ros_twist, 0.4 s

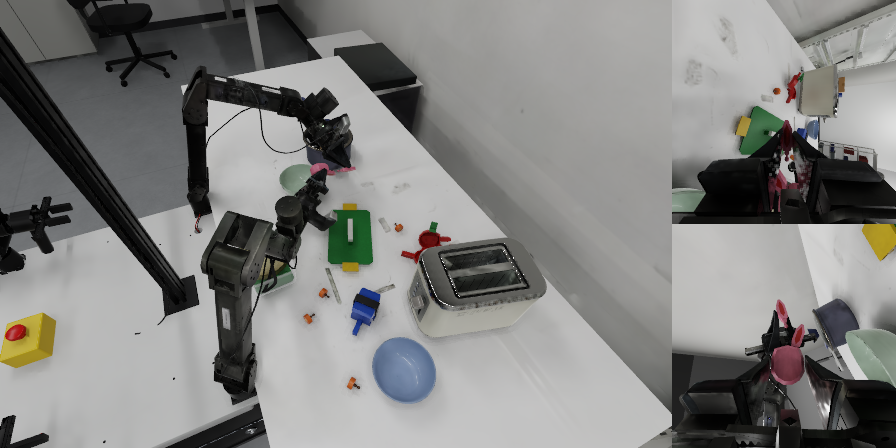R 350 86 160, 71 69 13, -26 43 -86, 44. L 438 105 154, 32 -80 -51, -1 -54 84, 14. Camera 123 -568 798, 24 58 -78, 92 -39 0

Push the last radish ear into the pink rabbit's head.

right_twist: {linear: {x: 0.000, y: 0.000, z: 0.000}, angular: {x: 0.00, y: 0.00, z: 0.01}}
right_gripper: {position: 0.000}
left_twist: {linear: {x: -0.028, y: -0.004, z: 0.014}, angular: {x: -0.23, y: 0.05, z: 0.02}}
left_gripper: {position: 0.000}
